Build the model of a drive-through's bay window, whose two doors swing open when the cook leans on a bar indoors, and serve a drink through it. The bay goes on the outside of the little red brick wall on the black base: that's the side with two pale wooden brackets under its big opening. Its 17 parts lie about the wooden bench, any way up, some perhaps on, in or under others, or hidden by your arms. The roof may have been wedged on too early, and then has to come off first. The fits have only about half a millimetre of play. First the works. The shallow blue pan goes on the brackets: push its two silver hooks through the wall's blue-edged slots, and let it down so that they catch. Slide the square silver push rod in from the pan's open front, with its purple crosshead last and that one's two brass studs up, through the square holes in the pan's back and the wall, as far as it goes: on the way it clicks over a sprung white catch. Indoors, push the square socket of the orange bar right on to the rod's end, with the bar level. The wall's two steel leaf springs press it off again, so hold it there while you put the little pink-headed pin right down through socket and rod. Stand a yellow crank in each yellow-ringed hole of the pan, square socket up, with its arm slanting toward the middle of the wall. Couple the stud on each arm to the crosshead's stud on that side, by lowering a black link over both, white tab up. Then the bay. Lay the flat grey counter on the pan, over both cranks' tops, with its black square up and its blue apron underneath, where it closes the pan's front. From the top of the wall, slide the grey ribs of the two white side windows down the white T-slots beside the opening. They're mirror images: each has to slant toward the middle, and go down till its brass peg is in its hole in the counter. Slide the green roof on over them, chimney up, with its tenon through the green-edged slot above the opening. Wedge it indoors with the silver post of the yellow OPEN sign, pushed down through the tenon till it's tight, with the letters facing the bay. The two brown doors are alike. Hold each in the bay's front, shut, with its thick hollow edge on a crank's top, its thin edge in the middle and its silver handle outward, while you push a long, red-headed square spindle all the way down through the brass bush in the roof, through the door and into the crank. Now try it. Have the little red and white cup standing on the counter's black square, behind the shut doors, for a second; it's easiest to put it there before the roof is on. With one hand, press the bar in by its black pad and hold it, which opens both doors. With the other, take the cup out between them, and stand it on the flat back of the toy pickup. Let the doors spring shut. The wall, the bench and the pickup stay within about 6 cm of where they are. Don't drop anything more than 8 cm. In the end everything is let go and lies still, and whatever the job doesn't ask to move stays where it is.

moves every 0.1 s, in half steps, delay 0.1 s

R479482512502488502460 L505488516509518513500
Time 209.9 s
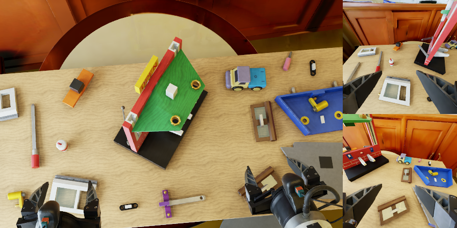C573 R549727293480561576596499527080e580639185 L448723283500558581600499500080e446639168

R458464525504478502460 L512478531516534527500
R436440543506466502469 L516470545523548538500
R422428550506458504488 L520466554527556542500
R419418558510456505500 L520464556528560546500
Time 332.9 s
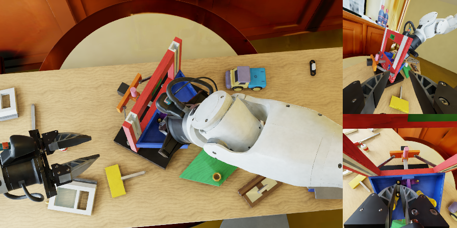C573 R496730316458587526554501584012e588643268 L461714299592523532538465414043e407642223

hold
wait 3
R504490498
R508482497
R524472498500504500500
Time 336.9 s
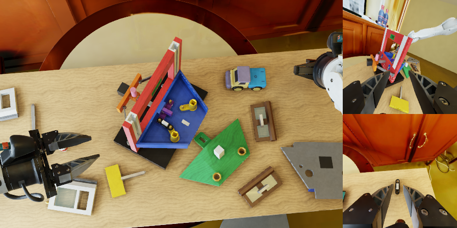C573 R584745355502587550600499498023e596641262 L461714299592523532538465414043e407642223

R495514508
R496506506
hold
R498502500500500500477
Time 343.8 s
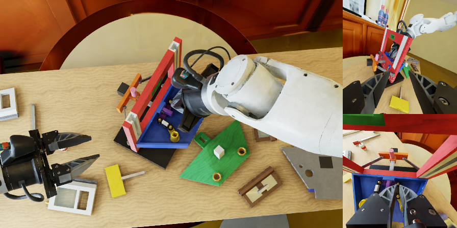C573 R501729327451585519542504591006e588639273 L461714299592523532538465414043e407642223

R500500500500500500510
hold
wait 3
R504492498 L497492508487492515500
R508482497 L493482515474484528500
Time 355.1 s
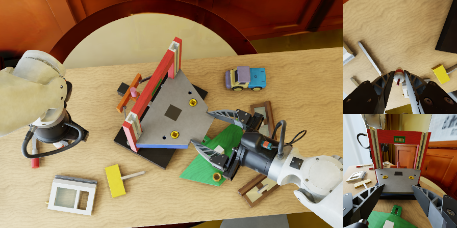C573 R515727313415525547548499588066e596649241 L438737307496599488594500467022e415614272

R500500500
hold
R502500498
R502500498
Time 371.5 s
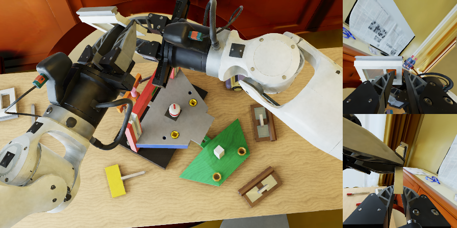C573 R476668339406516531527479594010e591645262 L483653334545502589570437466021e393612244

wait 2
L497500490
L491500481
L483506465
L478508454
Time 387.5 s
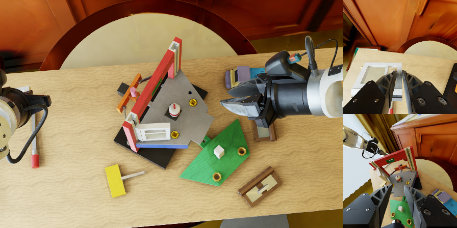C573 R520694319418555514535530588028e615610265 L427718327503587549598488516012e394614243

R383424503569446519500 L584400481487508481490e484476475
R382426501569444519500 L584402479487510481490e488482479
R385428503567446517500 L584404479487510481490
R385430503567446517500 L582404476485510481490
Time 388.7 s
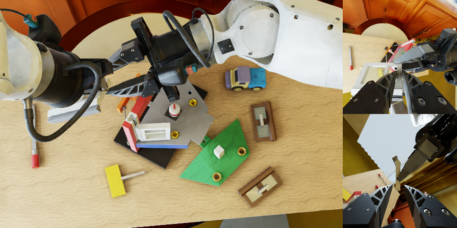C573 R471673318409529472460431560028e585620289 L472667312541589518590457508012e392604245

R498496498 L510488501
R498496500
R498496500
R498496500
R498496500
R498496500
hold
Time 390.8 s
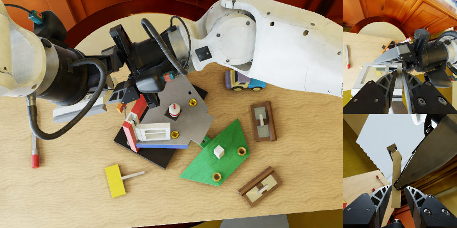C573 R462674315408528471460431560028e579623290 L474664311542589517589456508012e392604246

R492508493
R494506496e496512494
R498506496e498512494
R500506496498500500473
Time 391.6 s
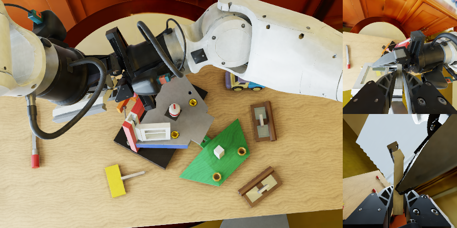C573 R461675314408528471460431560010e579624290 L474664311542589517589456508012e392604246

R500502500500502500492
R502502500
R502504498
hold
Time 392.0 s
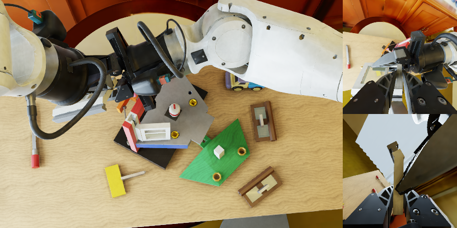C573 R461675314408528471460431560010e579624290 L474664311542589517590456508012e392604246

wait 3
L500500500500500500514
L500500500500500500509
L500500500500500500505
hold
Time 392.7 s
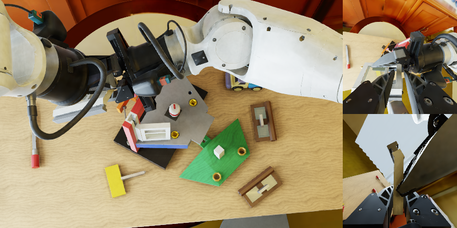C573 R461675314408527472461431561010e579625290 L474664311542589517589456508020e392604246

hold
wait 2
L494492498
L490482497
L482468497
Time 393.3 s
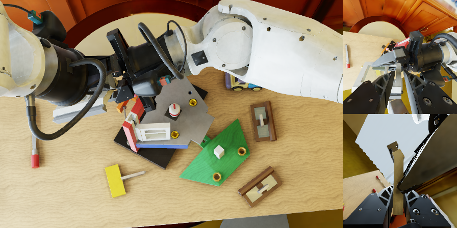C573 R461675314408527472461431561010e579625290 L474663311543589517589456508020e391603245

L476460494
L461466489504490498500
L449476486506480496500
R525500488491516491492 L452524500506480498500
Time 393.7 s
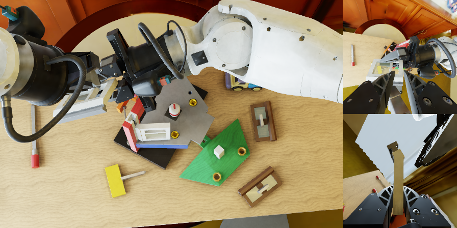C573 R461675314408527471461431561010e582624288 L467656309543588522588454513020e389601239

R550504474481532484492 L458568519506486500500
R582506458474546480492 L478602524502498500500
R598512452468556475492 L494616530502506502500
R607510444466558475492 L516622523502516502500
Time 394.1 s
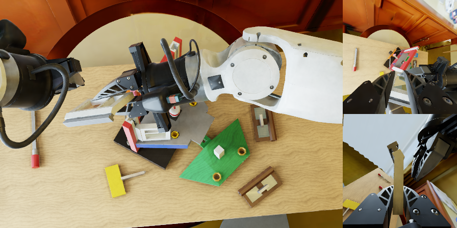C573 R471676309407537492472446579010e595621282 L462670314542586528587453513020e389603236

R609510444464560475492 L526622520502520502500e531568541
R599510462464562473492 L531616516500520500500e535570537
R586508479464560473492 L531608516500518500500
R561502517466560475492 L521588514500514502500
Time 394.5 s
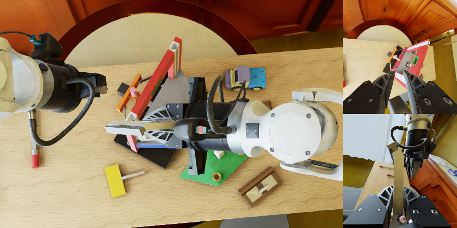C573 R493679301422559523509475596010e612615268 L469695320545586525589454497020e395615244

R543502545466560473492 L515572509500510500500
R527498560466558475492 L506540504
R517494562466556477492 L498516496
R519498566468556477492 L498504498
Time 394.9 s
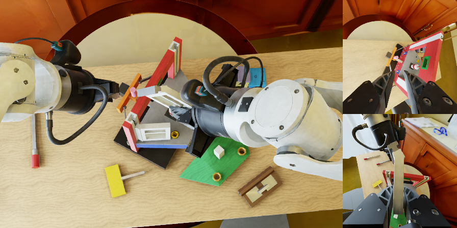C573 R504680314451580534550494586010e608617271 L471703322547586523588454493020e399620248

R515498565468556477492 L498504498
R513502561468556477492e424498576 L498504498
R513500565466556477492e421466588 L498504498
R511500563479542480492e438460569 L498504498
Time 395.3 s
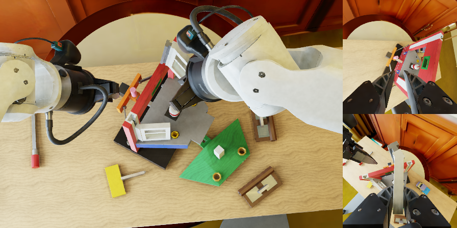C573 R510683324480595524581502559010e597621281 L471704322547586523588454493020e399620248

R502504550493526489492
R498520520496510496492
R497524508
R498518498e497486508
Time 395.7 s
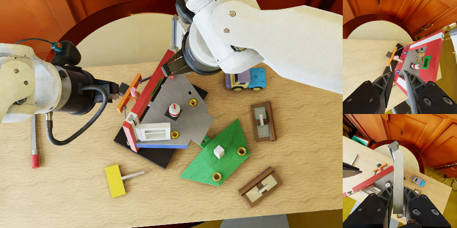C573 R510685331487596524587500550010e590617288 L471704321546586522589454493020e399620248

R500508496e499482508
R501492508
R502496504
hold
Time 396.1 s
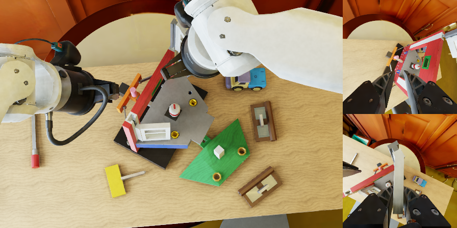C573 R510687330487596523587500550010e590616289 L471704321546586522589454493020e399620248

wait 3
R502500500498500496492
R504500500496500494492
R498502502
R498506502e495480510
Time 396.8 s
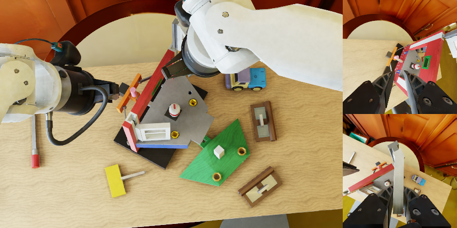C573 R510687331489597522587498549010e589615290 L471704321546586522589454493020e399620248

R498510500e497478510
R500506504
R500508502
R500510500
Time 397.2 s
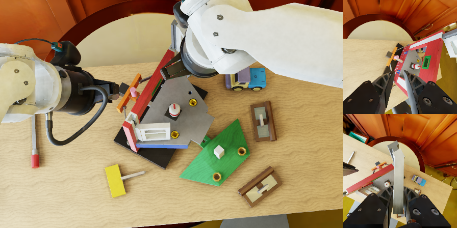C573 R510688331489597522587498550010e588613291 L471704321546586522589454493020e399620248

R500514500
R502518500e496492504
R500520498e496492506
R500516500
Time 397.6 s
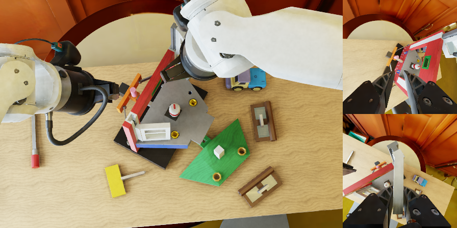C573 R510691331489597522587498550010e588613291 L471704321546586522589454493020e399620248

R500520500
R500522500
R500522498
R500500500
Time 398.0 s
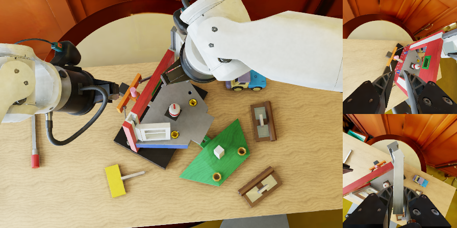C573 R510694331489597522587498550010e587613291 L471704321546586522589454493020e399620248

R500500500
hold
hold
hold
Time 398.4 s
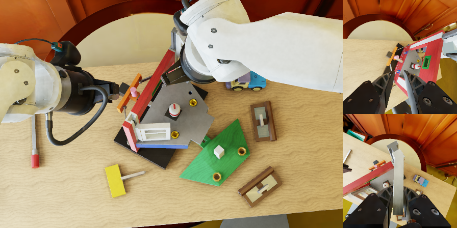C573 R510695330490597521587498550010e587613291 L471704321546586522589454493020e399620248

R500504500502498502492
R498506498
R498508498
R498510498502500502492
R498514498
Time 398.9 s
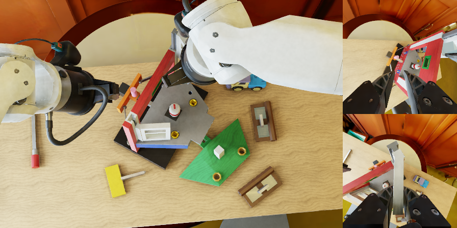C573 R510696331488597523586498551010e588614291 L471704321546586522589454493020e399620248

R498514498
R498514498e496494506
R500500500
R500500500
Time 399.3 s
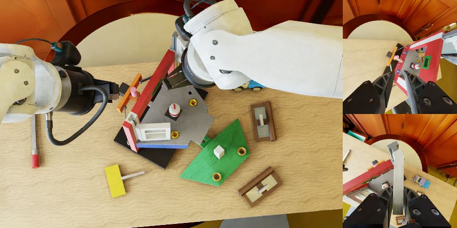C573 R510698330488597523587499550010e588614290 L471704321546586522589454493020e399620248

hold
R500504498
hold
hold
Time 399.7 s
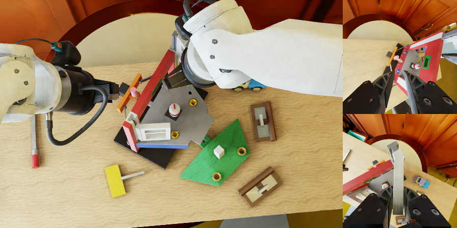C573 R510698331488597523586499550010e588613291 L471704321546586522589454493020e399620248

R500504496
R502504494
R503508492
R503512492
R503516492
R503520492
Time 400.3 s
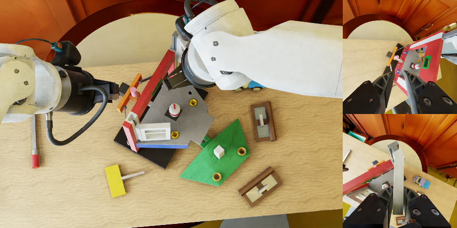C573 R510698330487596524586499550010e588613291 L471704321546586522589454493020e399620248

R500500500500500500491
R500500500
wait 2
R502498498
R504494496
R502496496
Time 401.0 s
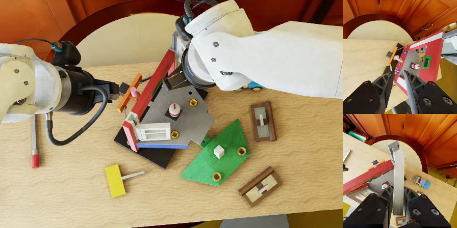C573 R511698330487596524586499550010e588613290 L471704321546586522589454493020e399620248

R500500500
R500500500
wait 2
R498500498
R496502498498500498492
R496506498
R496510498
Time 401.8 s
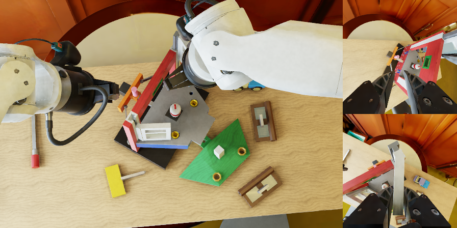C573 R511698330488597523587498550010e588613291 L471704321546586522589454493020e399620248

R500500500
R500500500
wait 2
R498502498
R496504498
R496508498
R496512498
R500500500
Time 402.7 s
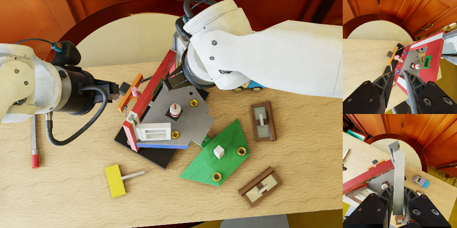C573 R511698330488597523586498550010e588614291 L471704321546586522589454493020e399620248

R500500500
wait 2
R498502498
R496504496
R496508496
R498512496
R500500500
hold
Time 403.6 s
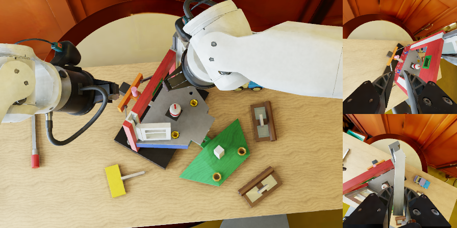C573 R511699330488597523586498550010e588614291 L471704321546586522589454493020e399620248

hold
hold
R500498500
R500494500
R500496500
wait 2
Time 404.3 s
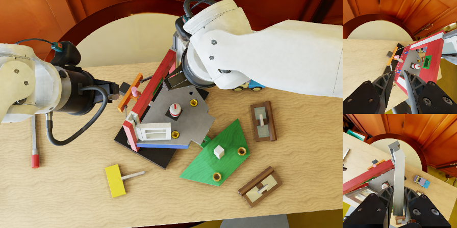C573 R511698330489597523586498550010e588613291 L471704321546586522589454493020e399620248

hold
R498500500
R496502498
R496508498
R496512498
R500500500
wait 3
R500498502
R500496504
R500496504
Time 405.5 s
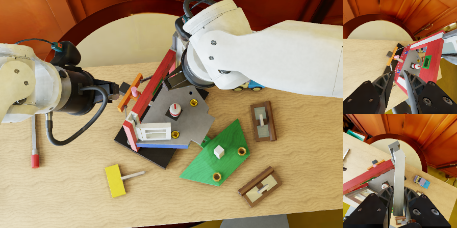C573 R511698330488597523586498550010e588614291 L471704321546586522589454493020e399620248

R500496504
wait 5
R498500500
R498504498
R498508498
R498512498
R498514498
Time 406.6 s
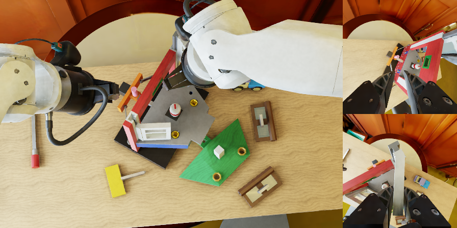C573 R511699331488597523586498550010e588614291 L471704321546586522589454493020e399620248

R500500500
R500500500
hold
hold
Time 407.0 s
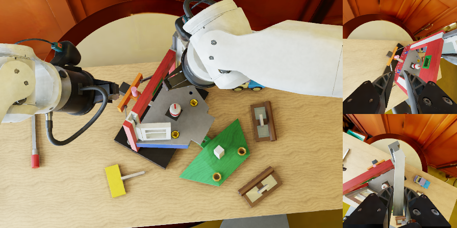C573 R510699331488597523586499550010e588614291 L471704321546586522589454493020e399620248

hold
R500500500
R500498498498500500491
R500496498
hold
R502500498498498500492
R502504498
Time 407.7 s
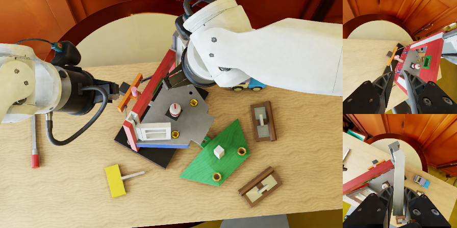C573 R511698331488597522586499551010e587613291 L471704321546586522589454493020e399620248

R500508498
R500514496e496492504
R500516496e496494506
R500512498
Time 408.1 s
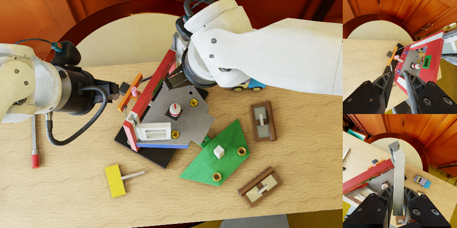C573 R511700331488597521586499551010e587613291 L471704321546586522589454493020e399621248

R500516496
R500520496
R500522496
R500522496
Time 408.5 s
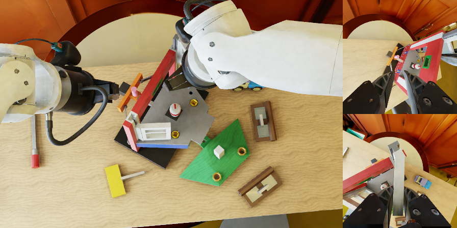C573 R511702331488597521586499551010e587613291 L471704321546586522589454493020e399621248

R500524496
R500524496
R500524496
R498522496
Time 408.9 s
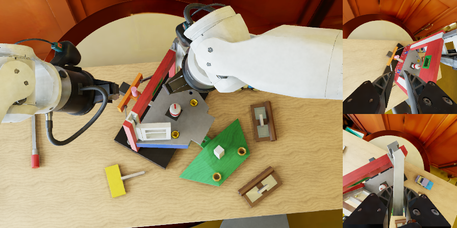C573 R511706331488597521586499551010e586615291 L471704321546586522589454493020e399621248

R498522496
R498522496
R498524496
R498524496
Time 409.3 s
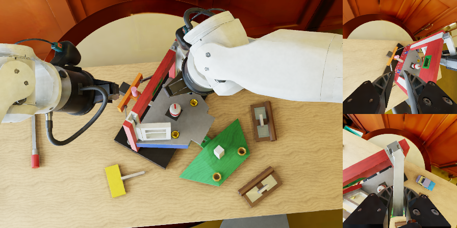C573 R511710331488597521586499551010e585616291 L471704321546586522589454493020e399621248

R500522496
R500522496
R500524496
R500524496
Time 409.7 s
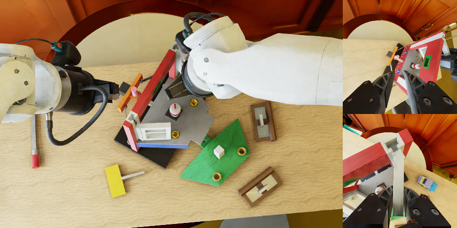C573 R511713331488597521586500551010e584618291 L471704321546586522589454493020e399621248

R498522496
R498522496
R500522496
R500520496502500502491
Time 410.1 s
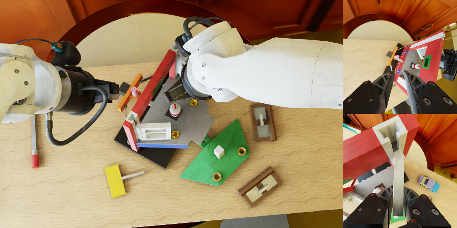C573 R511717331488597521586500551010e583619291 L471704321546586522589454493020e399621248

R500518496
R500500500
R500500500
hold
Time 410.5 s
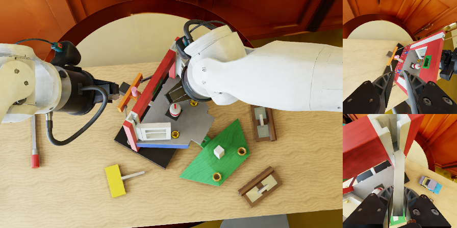C573 R511718331487597522586500551010e583620290 L471704321546586522589454493020e399621248

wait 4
R500502498
R500502498498500500491
R500506498
R500508498
R500510498
R500510498
R500510496
